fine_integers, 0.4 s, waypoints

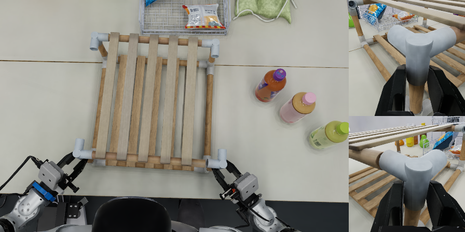R 182 -159 124, 79 61 -3, 61 -79 -9, 22. L 199 179 121, 77 -62 -16, -63 -78 -2, 21. Camera 75 -54 947, 26 0 -96, 1 -100 0
18231,-15928,12436,-18671,-5444,-17658,2162,19871,17914,12054,19939,-7221,17009,2095

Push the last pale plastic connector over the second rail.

18097,-14775,12488,-19314,-6383,-17499,1522,19868,17895,12056,19935,-7223,17003,1048
